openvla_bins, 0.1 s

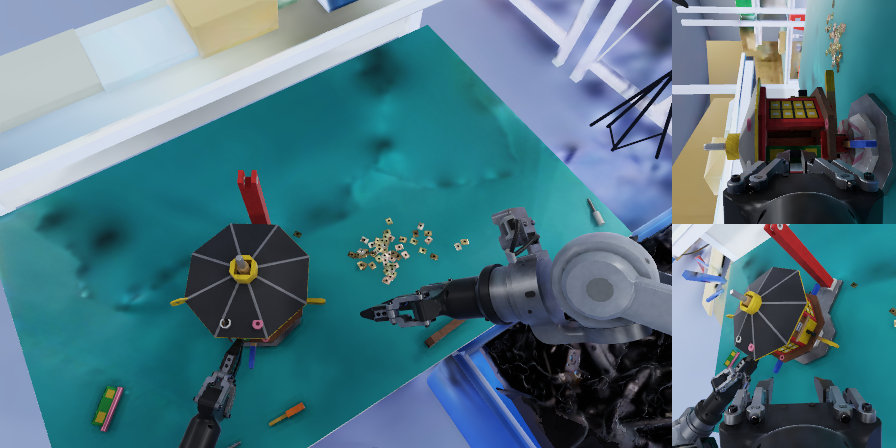R 58 120 664, -70 22 68, 67 -12 73, 47. L -157 194 766, 28 -82 50, -1 52 85, 13. Camera 906, 0 -45 -89

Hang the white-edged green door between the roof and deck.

128 128 128 128 128 128 133 128 128 129 133 128 128 0
